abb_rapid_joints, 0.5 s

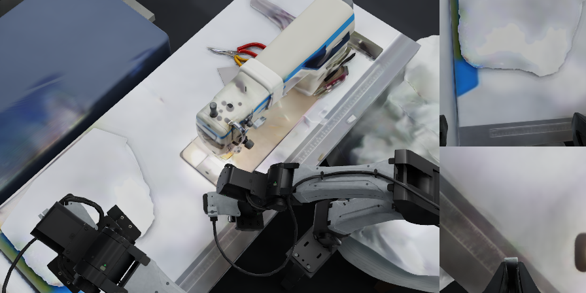R joints 35 63 33 -38 -5 -15, 180 -40 52, 24 28 -93, 77 -64 1, 9. L joints 13 77 97 -85 6 11, 271 230 295, 44 -1 -90, 1 -100 1, 98. Camera -27 206 1128, 31 -30 -90, -70 -72 0
T_ROB_R: MoveAbsJ [34.7,63.3,32.9,-38.3,-5.3,-14.7], vmax, fine, tool0;
T_ROB_R: g_MoveTo 9.0;
T_ROB_L: MoveAbsJ [12.8,77.0,97.2,-84.6,6.0,10.7], vmax, fine, tool0;
T_ROB_L: g_MoveTo 98.2;

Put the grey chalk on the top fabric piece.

T_ROB_R: MoveAbsJ [33.9,62.1,35.2,-41.9,-6.4,-16.1], vmax, fine, tool0;
T_ROB_R: g_MoveTo 4.6;
